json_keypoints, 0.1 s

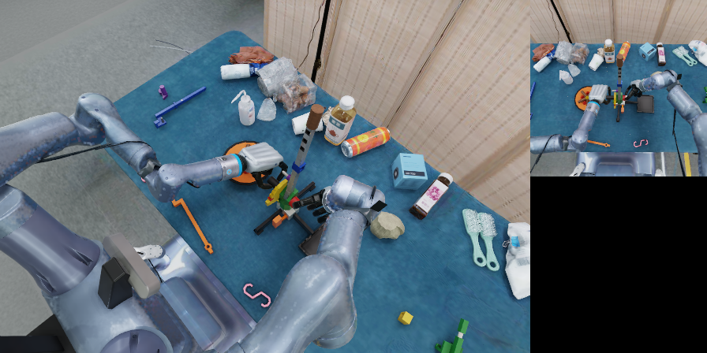R 458 -53 91, -49 72 -49, 70 -1 -71, 29, tips -8 95 117, -22 122 143, -24 79 88, -41 80 80, -57 82 66. L 456 35 90, 1 -51 -86, 100 -6 4, 21, tips -1 98 117, 19 118 148, 19 78 80, 37 82 73, 54 83 64. Camera 181 -221 850, 32 34 -89, 73 -68 0
{"right": {"points": [516.3, -139.3, 149.8, 440.6, -52.4, 108.4, 475.2, -52.9, 73.4], "thumb": [-7.9, 95.2, 116.7], "index": [-21.5, 121.8, 143.0], "middle": [-23.6, 78.7, 88.1], "ring": [-41.3, 80.4, 79.5], "little": [-56.7, 82.5, 65.6]}, "left": {"points": [455.0, 96.4, 192.9, 476.6, 34.1, 90.5, 435.5, 36.4, 88.7], "thumb": [-0.6, 98.3, 117.0], "index": [19.2, 117.6, 147.6], "middle": [18.9, 77.8, 80.2], "ring": [36.8, 81.5, 73.4], "little": [54.2, 82.6, 64.4]}}

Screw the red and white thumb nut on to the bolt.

{"right": {"points": [514.9, -138.2, 148.8, 449.2, -51.9, 96.5, 463.3, -52.2, 82.2], "thumb": [-7.9, 95.2, 116.8], "index": [-21.6, 122.4, 143.2], "ring": [-41.2, 80.4, 79.4]}, "left": {"points": [454.9, 96.2, 192.9, 466.0, 34.6, 90.1, 446.1, 35.7, 89.2], "thumb": [-0.4, 98.2, 117.4], "index": [19.2, 117.2, 147.5]}}
